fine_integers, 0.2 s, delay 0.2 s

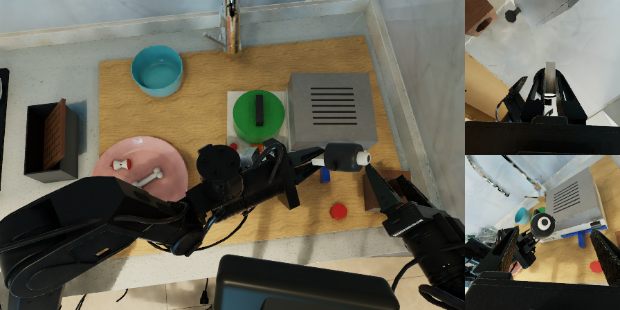R 344 -160 238, 86 40 -32, 11 -75 -65, 92. L 381 -75 191, 54 -84 -7, 68 38 63, 12. Camera 208 44 702, 30 4 -95, 13 -99 0
34356,-15989,23772,-21016,3341,-12644,9194,38103,-7497,19086,12286,10947,-2422,1189

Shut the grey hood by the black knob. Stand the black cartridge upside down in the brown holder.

35409,-14913,24789,-20096,3861,-12557,9258,37981,-9298,19717,12188,10861,-2557,0
